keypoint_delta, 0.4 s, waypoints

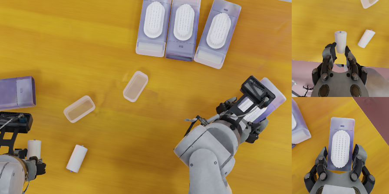R 244 938 192, 54 68 50, 70 -4 -71, 82. L -264 934 72, 1 97 23, 100 0 -5, 25. Camera 996, 0 97 24, 100 0 0

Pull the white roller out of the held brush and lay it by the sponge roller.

R500527500527501471473503524 L501538489473502497524502495
